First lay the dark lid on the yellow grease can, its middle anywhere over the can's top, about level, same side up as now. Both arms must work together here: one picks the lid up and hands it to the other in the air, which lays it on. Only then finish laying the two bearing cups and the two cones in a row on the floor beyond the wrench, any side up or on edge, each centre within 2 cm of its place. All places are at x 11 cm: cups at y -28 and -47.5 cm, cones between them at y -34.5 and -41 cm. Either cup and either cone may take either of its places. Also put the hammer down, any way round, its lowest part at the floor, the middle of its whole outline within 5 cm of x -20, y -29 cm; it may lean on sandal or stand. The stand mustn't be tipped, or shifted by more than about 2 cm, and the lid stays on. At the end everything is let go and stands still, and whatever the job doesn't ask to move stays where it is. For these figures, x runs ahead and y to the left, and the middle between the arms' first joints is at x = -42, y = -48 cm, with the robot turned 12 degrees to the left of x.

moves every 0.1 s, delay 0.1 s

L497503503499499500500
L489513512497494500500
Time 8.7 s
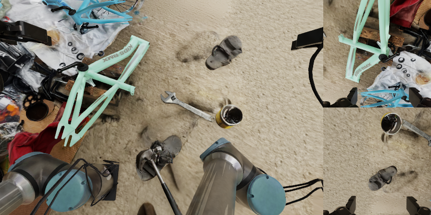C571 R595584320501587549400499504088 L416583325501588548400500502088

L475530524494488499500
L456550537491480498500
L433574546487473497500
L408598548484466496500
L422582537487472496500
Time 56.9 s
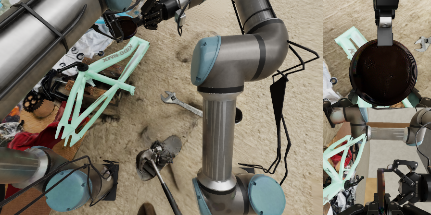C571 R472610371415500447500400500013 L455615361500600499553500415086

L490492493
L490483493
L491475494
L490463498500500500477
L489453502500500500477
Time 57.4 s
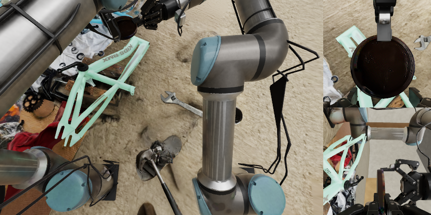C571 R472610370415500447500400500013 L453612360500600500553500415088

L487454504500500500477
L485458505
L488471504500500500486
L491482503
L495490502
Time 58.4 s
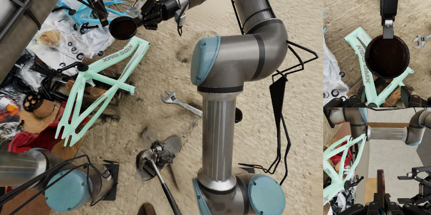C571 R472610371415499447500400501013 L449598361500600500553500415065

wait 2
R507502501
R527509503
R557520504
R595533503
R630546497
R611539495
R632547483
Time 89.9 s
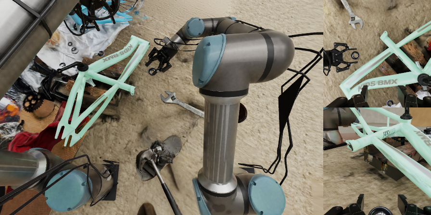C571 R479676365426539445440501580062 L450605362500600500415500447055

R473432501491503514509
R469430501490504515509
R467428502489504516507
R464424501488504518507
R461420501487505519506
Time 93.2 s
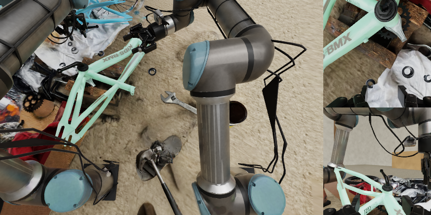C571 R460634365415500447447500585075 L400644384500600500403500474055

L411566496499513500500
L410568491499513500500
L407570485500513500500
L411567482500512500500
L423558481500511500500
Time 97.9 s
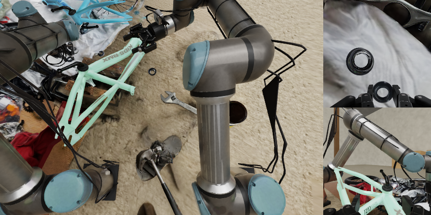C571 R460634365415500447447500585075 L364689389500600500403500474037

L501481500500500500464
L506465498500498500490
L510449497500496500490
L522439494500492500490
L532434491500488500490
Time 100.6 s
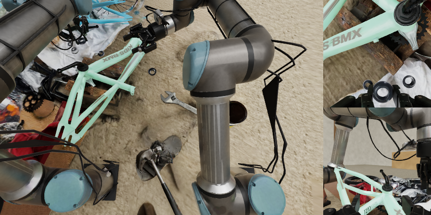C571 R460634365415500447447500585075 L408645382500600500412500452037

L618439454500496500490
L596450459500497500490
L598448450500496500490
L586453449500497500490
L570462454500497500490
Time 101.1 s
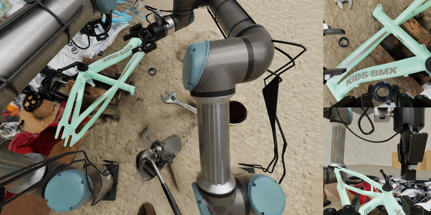C571 R460634365415500447447500585075 L439628371500600500414500449037

L549473466
L529485478
L515493488
L507498494
L503500497
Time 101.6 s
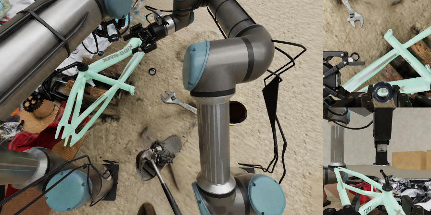C571 R460634365415500447447500585075 L453620362500600500415501447037

L501501499
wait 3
R496492497
R491484494
R485473489
R479464485
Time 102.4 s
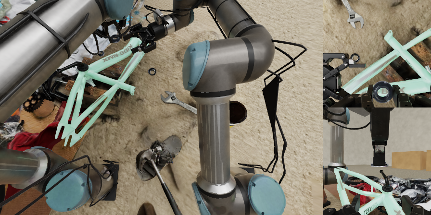C571 R460632365415500447447500585075 L454620361500600500415500447037

R478461485
R478461485
R480465487
R483469488
R488478492
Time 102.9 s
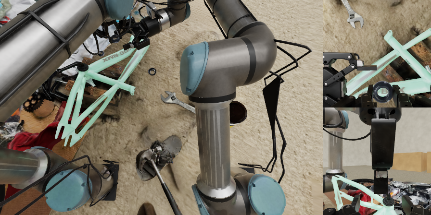C571 R454622361415500447447500585075 L454620361500600500415500447037

R492485494
R495491497500500500460
R497495498500500500460
R498496499500500500460
R499497499
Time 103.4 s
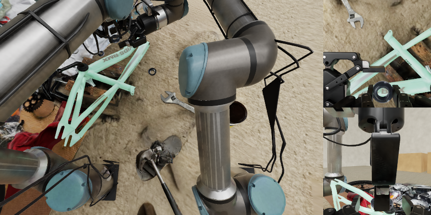C571 R451618359415500447447500585072 L454620361500600500415500447037

R499498500500500500460
R500499500500500500460
R500499500500500500460
R501500499500500500463
R500500499500500500463
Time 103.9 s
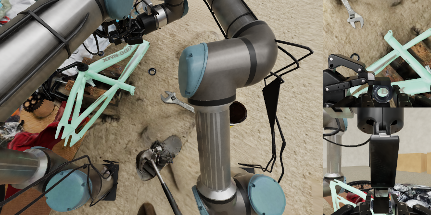C571 R451617359415500447447500585038 L454620361500600500415500447037

R500500499500500500463
L500500500500500500519
L500500500500500500519
L500500500500500500519
L500500500500500500519
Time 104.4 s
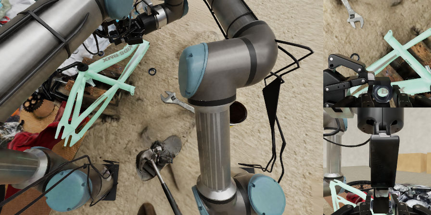C571 R451617359415500447447500585038 L454620361500600500415500447037

L500491500500500500519
L500482500
L497467502
L493456505
L490455507
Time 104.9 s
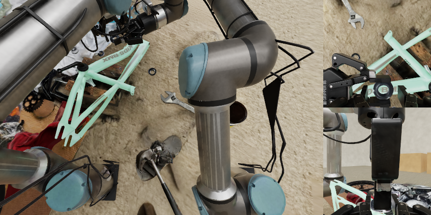C571 R451617359415500447447500585038 L454616362500600500415500447055

L488459509
L490472507
L493483505
L496491503
L498496501
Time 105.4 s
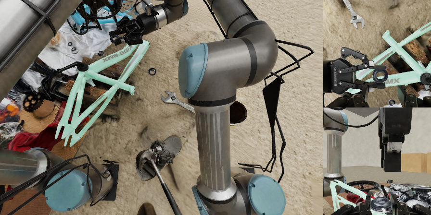C571 R451617359415500447447500585038 L451605364500600501415501447055

hold
hold
hold
hold
hold
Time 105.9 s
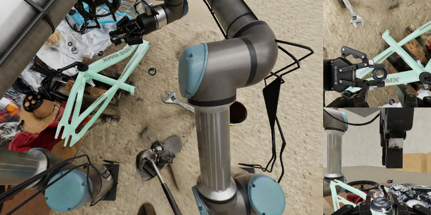C571 R451617359415500447447500585038 L451604364500600500415500447055

R502502501
R506508501501499500490
R513517502502498499490
R521529503503497498490
R530542504504496496490
R538554504505495494490
R545563504507495493490
R551571503508495491490
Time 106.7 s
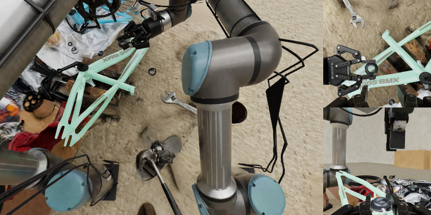C571 R458627360417504444444499583038 L451605364500600500415500447055

R556578503509495489490
R559583502510496488490
R561585501510496486490
R561585501510497485490
R560582500510498484490
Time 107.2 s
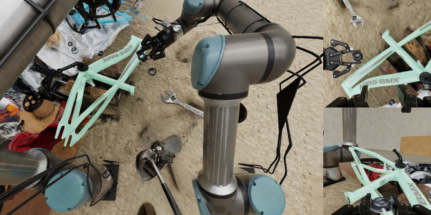C571 R474650361421519441440498580038 L451605364500600500415500447055

R557577500510499484490
R552570500509500485490
R546561500508501487490
R537549500506501489490
R528535500505501492490
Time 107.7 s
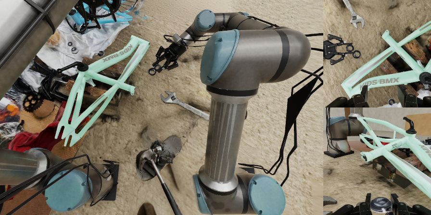C571 R491673362426536443439499579038 L451605364500600500415500447055

R518522499503501495490
R510512499502501497490
R505506499
R502502499
R501501500
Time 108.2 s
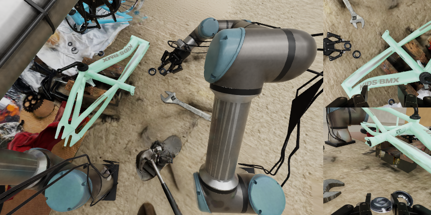C571 R496680362428542445440500580038 L451605364500600500415500447055

hold
R500505500
R500509500
R500514500
R500518499
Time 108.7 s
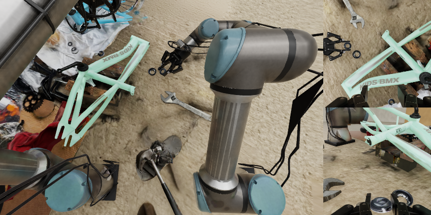C571 R496681362428542446440500580038 L451605364500600500415500447055

R500519499
R500517499
R500513499
R500509499
R500505499499500500517
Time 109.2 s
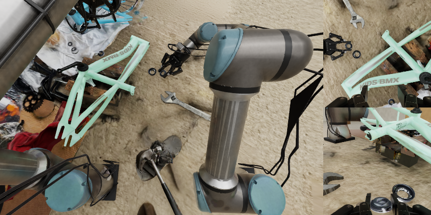C571 R497685362428543446440500580038 L451605364500600500415500447055

R500503500499500500517
R500502500499500500517
R500501500500500500517
R500499501500500500517
R500499501500500500506
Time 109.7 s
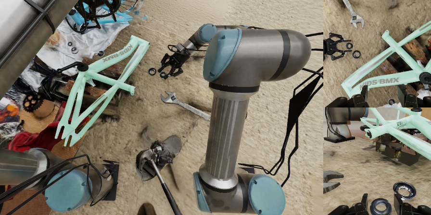C571 R497687361428542445440500580052 L451605364500600500415500447055

R499488501
R499477500
R491459501499500502500
R483442502497501505500
R468432503495502509507
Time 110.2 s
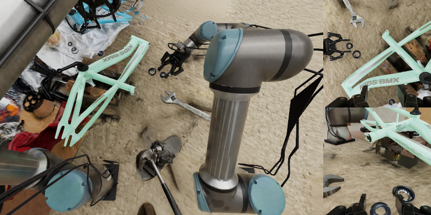C571 R496682362427541445440501580055 L451605364500600500415500447055

R456427504492503512507
R447425505491503515511
R456442504492503512511
R453443505492503513508
R451443505491503513508
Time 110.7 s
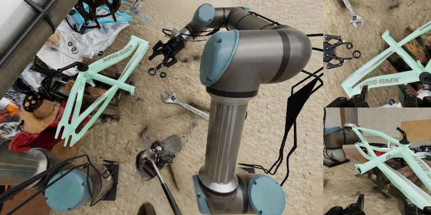C571 R485662363422528444442500582063 L451605364500600500415500447055

R446438505490503515507
R444435505489504516508
R443434505489504516508
R451443505491504514508
R458452504492503511506
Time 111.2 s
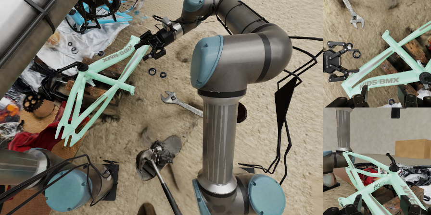C571 R469644365417510445445500583071 L451605364500600500415500447055

R471468503495502508500
R482480501497501505500
R490489500
R494495500
R497498499
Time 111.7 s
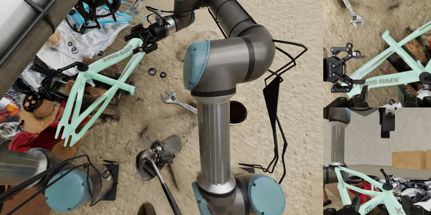C571 R461634366415500447447500585075 L451605364500600500415500447055

R498499499
hold
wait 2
L497509508
L487533528500503500500
L470568555500505500500
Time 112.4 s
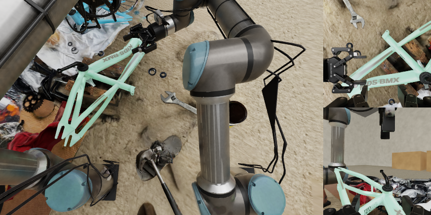C571 R460634365415500447447500585075 L451605365500600500415501447055

L447609579499508500500
L451597568499507500500
L432624574499509500500
L446595552500506500500
L428618553500508500500
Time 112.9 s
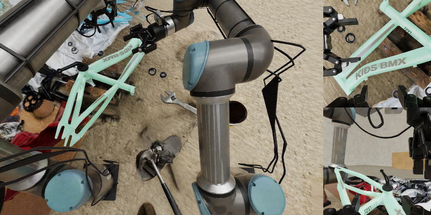C571 R460634365415500447447500585075 L438631384500600500412500453055

L444591537500506500500
L430609536500507500500
L446583524500505500500
L440590520500506500500
L448577514499505500500
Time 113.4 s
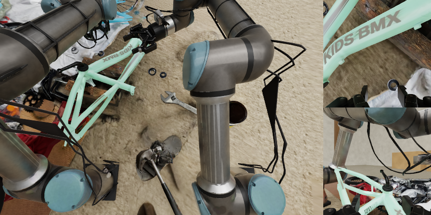C571 R460634365415500447447500585075 L420661396500600500409501459055

L461557509499504500500
L474538505
L485521502
L493511500
L496506500
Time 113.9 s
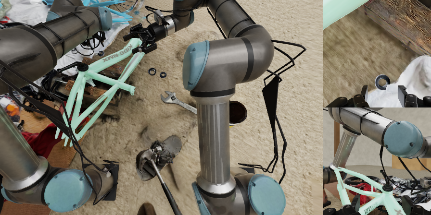C571 R460634365415500447447500585075 L409676399500600500407500463055

L499503499
hold
hold
hold
hold
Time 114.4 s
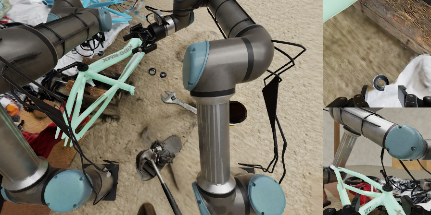C571 R460634365415500447447500585075 L408678399500600499407500463055

L501498500
L501498500
L501498501
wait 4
L500505501
L500512501
L500512501
L499518500
L499522499
L499519499
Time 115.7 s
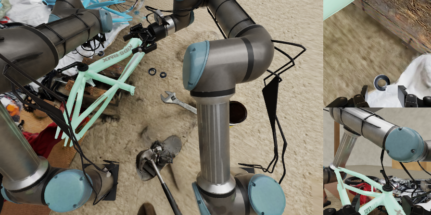C571 R460634365415500447447500585075 L408679400501600500407500463055

L499521499
L499522499
L499519499
L499517499
L499514498
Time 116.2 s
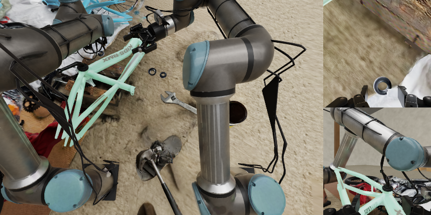C571 R460634365415500447447500585075 L408684400501600500407500463055

L499513498
L499512498
L499512498
L499512498
L499510498
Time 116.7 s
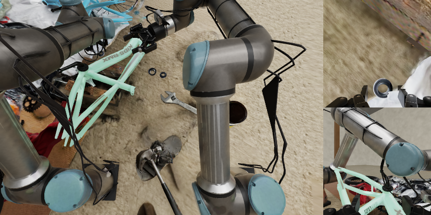C571 R460634365415500447447500585075 L408687400501600500407500463055

L499508498
L499506498500499500460
L500505499500499500460
L500504499500499500460
L500503499
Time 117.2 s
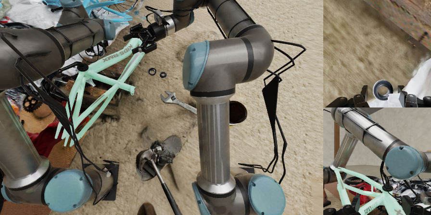C571 R460634365415500447447500585075 L408689400501600500407501462051

L500501499500500500460
L500500499500500500464
L500489499500500500464
L500479499500500500464
L500458499499498501490
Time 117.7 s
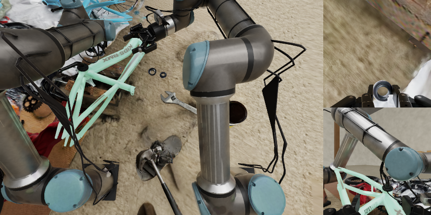C571 R460634365415500447447500585075 L408689399500600500408500462036

L500438501500495500490
L500425502500490500490
L500418502500486500490
L500426501501486500490
L500436501501487500490
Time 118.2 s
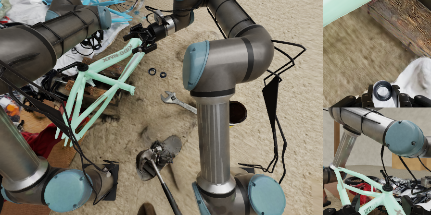C571 R460634365415500447447500585075 L408673399500600499410500456036

L500454501501490500490
L500469501501494500490
L500481501500497500490
L500488500
L500492500
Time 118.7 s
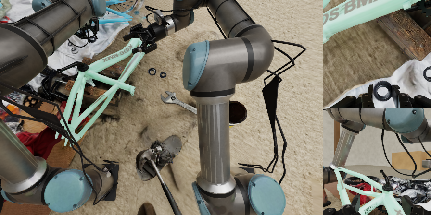C571 R460634365415500447447500585075 L408661399500600499415500447036

L500494500
L500495501
L500497501
hold
hold
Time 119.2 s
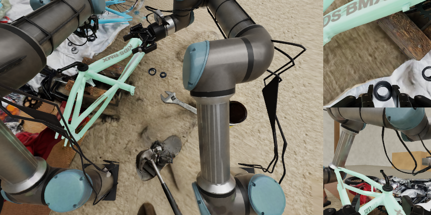C571 R460634365415500447447500585075 L408659399500600499415500447036

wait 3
L513490494
L546464478
L586431452
L580436454
L602416428
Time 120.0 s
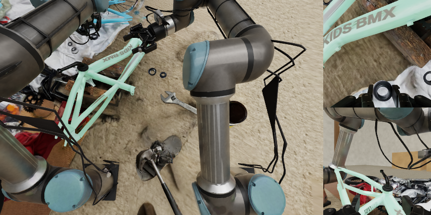C571 R460634365415500447447500585075 L417652395500600500415500447036

L577437441
L587427420
L564446437
L565443425
L552452432
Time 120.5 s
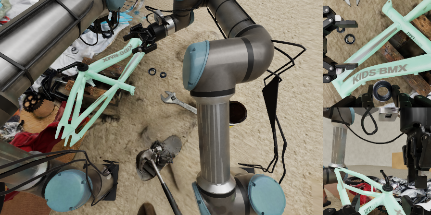C571 R460634365415500447447500585075 L443630376500600500415500447036

L538465448
L524478464
L513489480
L506495489
L503499494
